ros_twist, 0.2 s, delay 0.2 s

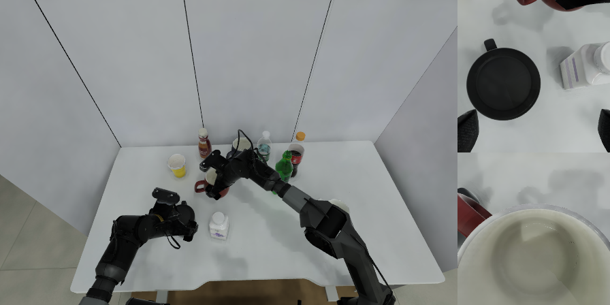R 370 111 133, 23 40 -89, 82 -57 -4, 93. L 220 223 161, 41 -26 -88, -36 -93 11, 99. Camera -63 68 844, 63 0 -78, -2 -100 -2

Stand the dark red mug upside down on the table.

right_twist: {linear: {x: -0.037, y: -0.053, z: 0.054}, angular: {x: 0.39, y: 0.41, z: -0.40}}
right_gripper: {position: 0.080}
left_twist: {linear: {x: 0.000, y: 0.000, z: 0.000}, angular: {x: 0.00, y: 0.00, z: 0.00}}
left_gripper: {position: 0.100}
